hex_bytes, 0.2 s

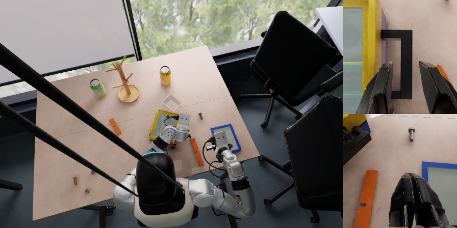R 176 940 353, -27 54 80, 95 1 32, 0. L 39 963 407, 12 85 51, 97 1 -25, 29. Camera 1041, -2 89 46, 100 2 0

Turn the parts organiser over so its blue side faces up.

7F98017FF8018007F8FFF7F48138767EF7F9802A53
